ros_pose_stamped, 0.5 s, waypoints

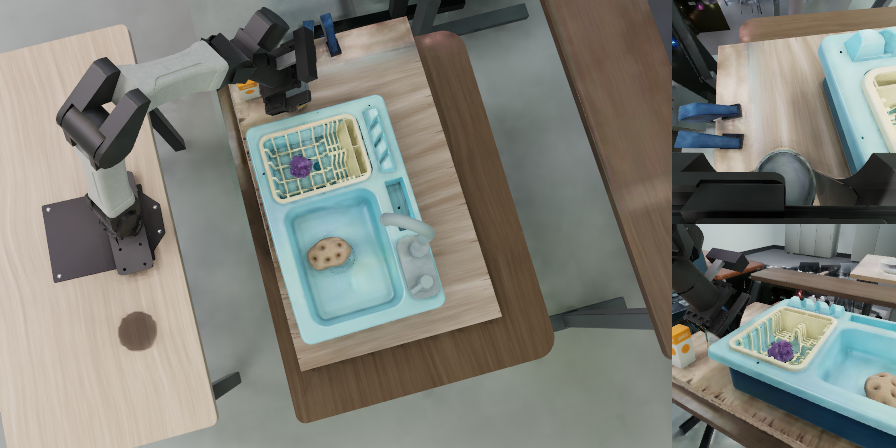R 379 171 27, 59 -11 -80, -16 -99 1, 74. Camera 343 -289 1224, 5 15 -99, 97 -26 1
pose: {position: {x: 0.3786, y: 0.1710, z: 0.0272}, orientation: {x: 0.946, y: -0.074, z: 0.315, w: 0.031}}
gripper: {position: 0.0736}

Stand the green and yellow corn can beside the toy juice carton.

pose: {position: {x: 0.3494, y: 0.1780, z: 0.1375}, orientation: {x: 0.945, y: -0.072, z: 0.319, w: 0.025}}
gripper: {position: 0.0740}
